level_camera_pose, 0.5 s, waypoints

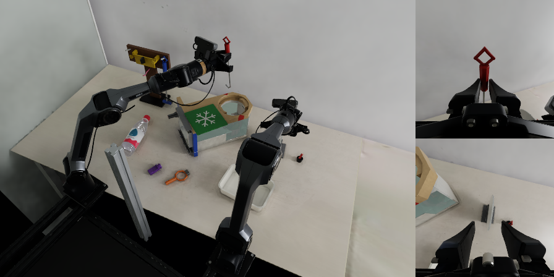R 285 835 771, 13 87 48, 98 -5 -18, 53. L 68 600 935, 67 12 73, 74 -4 -68, 17. Camera 993, 0 75 66, 100 0 0
R571709443513587548598495482053 L517650484567512573574496432017

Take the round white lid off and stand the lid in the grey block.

R563710456498587549595486529085 L517650484567512573574496432000
